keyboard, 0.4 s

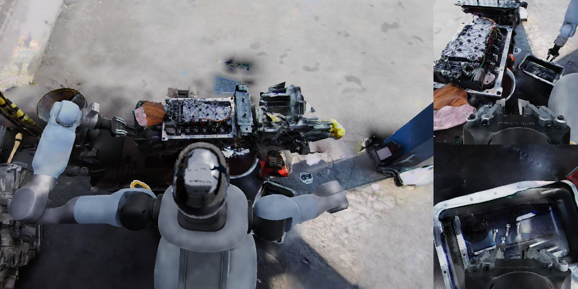R 386 1636 368, -10 97 22, 60 -12 79, 24. L -353 1039 593, 70 71 12, 16 0 -99, 23. Camera 1813, 1 89 46, 100 -1 0

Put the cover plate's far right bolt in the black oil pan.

R> a43 r96 w33 i5 q8 j14
